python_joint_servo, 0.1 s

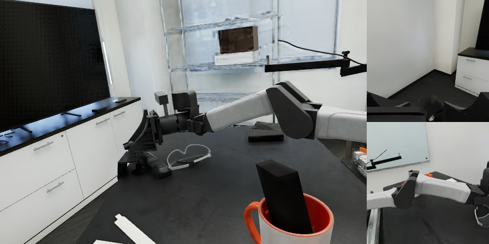R joints -29 176 155 19 -51 0, 687 -229 83, 93 38 -2, 38 -93 -2, 68. Camera 416 405 338, 16 -95 -28, -98 -13 -12
arm.servo_j([-0.505, 3.073, 2.713, 0.336, -0.893, -0.004])
arm.gripper.move(0.068)

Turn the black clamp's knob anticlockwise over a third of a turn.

arm.servo_j([-0.504, 3.068, 2.709, 0.338, -0.876, -0.002])
arm.gripper.move(0.074)
